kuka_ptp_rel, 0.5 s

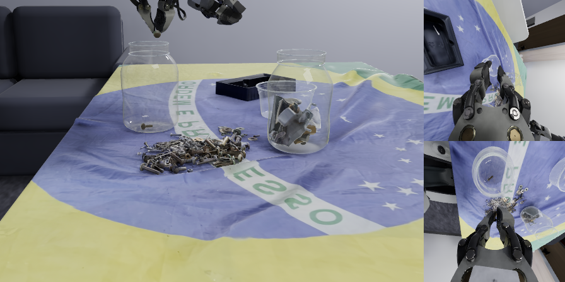R joints 8 -94 -14 -79 -5 -19 71, 344 126 190, 1 12 -99, 97 24 4, 6. L joints 81 -24 -71 -94 -32 5 -11, 518 398 202, 85 -27 -45, 22 -60 77, 11. Camera 371 -774 266, 7 95 -29, 100 -7 0

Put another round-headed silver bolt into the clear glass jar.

R: PTP_REL {A1 -1.64, A2 -7.55, A3 0.03, A4 6.15, A5 -0.17, A6 1.09, A7 -0.84}
R: GRIP(0.0)
L: GRIP(11.3)
